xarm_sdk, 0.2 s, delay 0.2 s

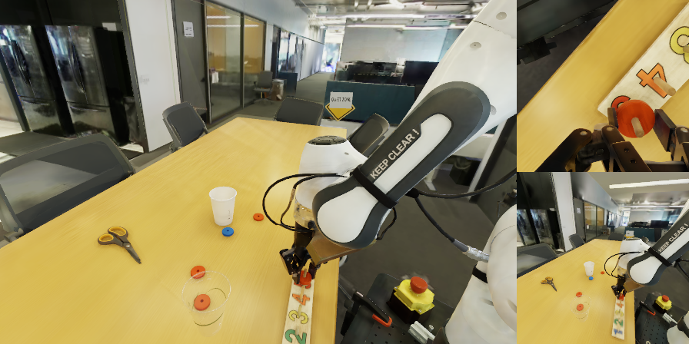R 322 35 44, 0 1 -100, 41 91 1, 37. Camera 118 447 532, 60 -67 -44, -73 -68 4
arm.set_servo_cartesian([321.7, 35.3, 44.1, 179.7, -0.1, 155.7])
arm.set_gripper_position(374)

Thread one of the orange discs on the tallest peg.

arm.set_servo_cartesian([319.4, 34.6, 27.0, 180.0, 0.1, 155.5])
arm.set_gripper_position(3)
